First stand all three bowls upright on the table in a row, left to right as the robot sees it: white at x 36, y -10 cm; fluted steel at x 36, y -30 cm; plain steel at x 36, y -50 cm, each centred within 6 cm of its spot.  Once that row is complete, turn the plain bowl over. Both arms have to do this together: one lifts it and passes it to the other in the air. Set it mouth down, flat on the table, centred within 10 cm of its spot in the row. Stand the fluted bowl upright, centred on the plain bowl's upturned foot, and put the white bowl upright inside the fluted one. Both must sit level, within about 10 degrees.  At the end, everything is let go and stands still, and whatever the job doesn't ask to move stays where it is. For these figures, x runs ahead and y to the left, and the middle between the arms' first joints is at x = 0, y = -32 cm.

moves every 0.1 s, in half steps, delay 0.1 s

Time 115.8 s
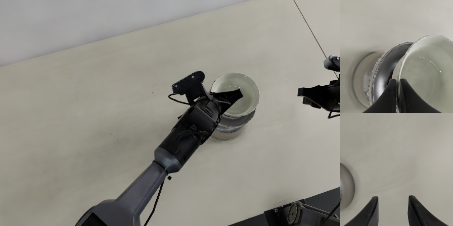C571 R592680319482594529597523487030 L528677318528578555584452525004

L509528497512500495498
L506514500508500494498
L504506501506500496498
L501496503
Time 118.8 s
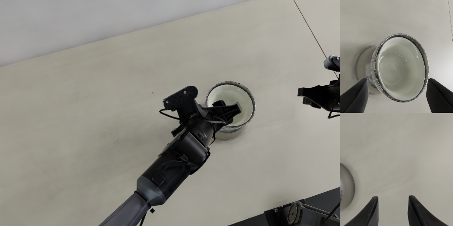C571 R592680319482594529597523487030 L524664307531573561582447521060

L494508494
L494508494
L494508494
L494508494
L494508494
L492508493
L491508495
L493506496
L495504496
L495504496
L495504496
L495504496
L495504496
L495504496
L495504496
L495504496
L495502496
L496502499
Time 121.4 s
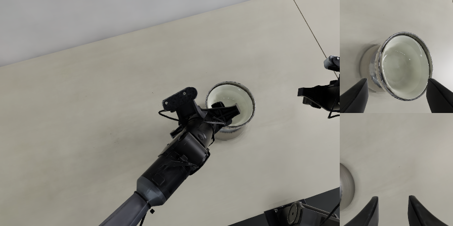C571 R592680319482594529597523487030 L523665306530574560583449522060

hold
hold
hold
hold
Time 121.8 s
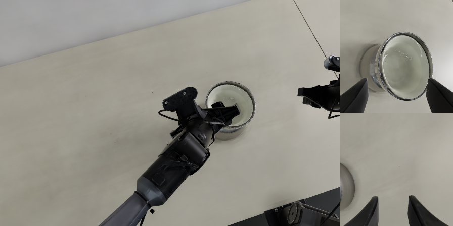C571 R592680319482594529597523487030 L523665306530574560583449522060

done
